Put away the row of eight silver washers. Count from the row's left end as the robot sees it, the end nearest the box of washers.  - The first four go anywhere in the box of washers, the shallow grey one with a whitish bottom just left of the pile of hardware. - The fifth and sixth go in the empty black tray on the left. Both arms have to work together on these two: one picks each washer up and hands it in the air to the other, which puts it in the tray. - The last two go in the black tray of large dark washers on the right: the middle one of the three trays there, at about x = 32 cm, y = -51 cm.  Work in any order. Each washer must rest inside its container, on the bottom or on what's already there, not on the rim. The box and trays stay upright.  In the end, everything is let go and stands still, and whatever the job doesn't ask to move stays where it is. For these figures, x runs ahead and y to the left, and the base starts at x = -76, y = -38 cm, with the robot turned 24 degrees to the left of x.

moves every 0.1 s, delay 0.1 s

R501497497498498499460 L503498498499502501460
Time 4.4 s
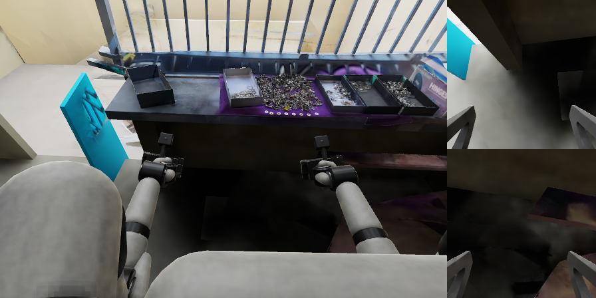C546 R584658379516567573598478499089e572603263 L443658382489568572598521495090e451602266

R501495493496495499460 L507497496498504501460
R504488486492490498460 L516492490495509503460
R503486480488487497478 L522491483492513504478
R505483478487485497494 L524488480492516505494
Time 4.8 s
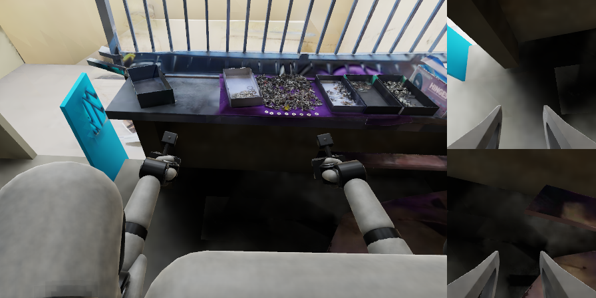C546 R586654376512572568597476508035e578601262 L448655379493571570596524486036e448601264

R505482477487484497500 L522487479491516506500
R507479477487484496500 L523488479491516507500
R506480477487485496500 L524487480491516507500
R507481477487485496500 L522482484492516506500
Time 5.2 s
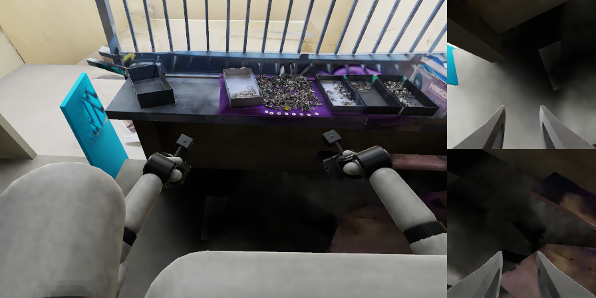C546 R589646367503583556591474532032e593592259 L459651369502580560588527461032e439598262

R507481476487484496500 L521481485493516506500
R507481476486484496500 L522482483492516507500
R508481476486485496500 L523483482492517507500
R508479476486486496500 L522481485493516506500
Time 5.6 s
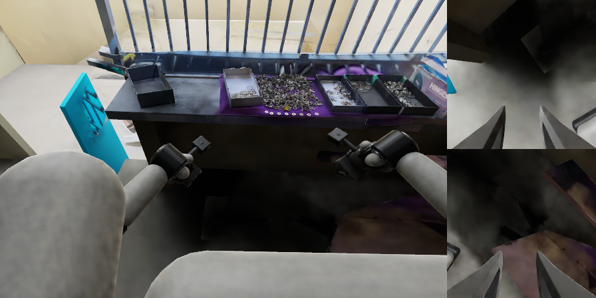C546 R592638359498592540580478556032e607576260 L470645361509587548574527438032e431589266

R509479475486485496500 L519481486493516507500
R508479475486485496500 L522481485492516507500
R509479476487485496500 L522480485492516506500
R509479478488485495500 L522478487493516506500
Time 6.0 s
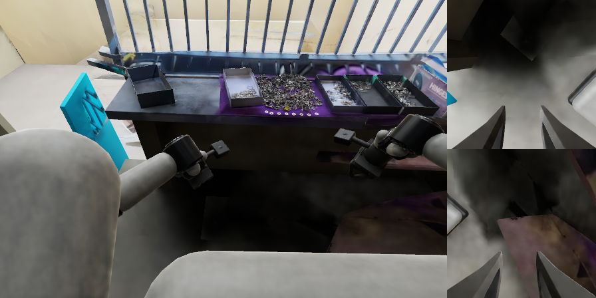C546 R595630349496598521566487574032e615558261 L481640352511593534554523419032e427578275

R510479479488486495500 L521479487494515507500
R507484482490489497500 L522480487493515507500
R505487487493492497500 L524480487493516506500
R502493489494494498500 L525479488493516505500
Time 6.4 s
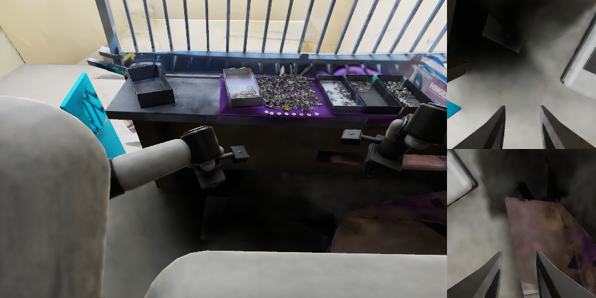C546 R598623343499600507552494585032e617545261 L489634344509597521535517408032e427566283

R499497490495496500500 L523481489494515505500
R500499494497498500500 L515487496497509504500
R499500495 L514489496497507503500e512478515
R497502495 L513491493496508503500e512476514
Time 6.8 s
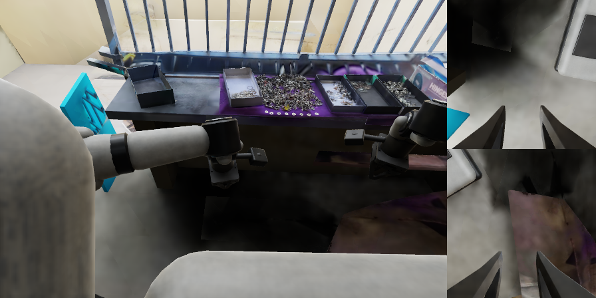C546 R600620341501600502548497588032e618542261 L498627338506599510515510402032e432554292

R497502495 L515490493496509503500
R498502495 L512491498498507502500
R498502496 L509494496497505501500
R498502497 L508496495497504501500
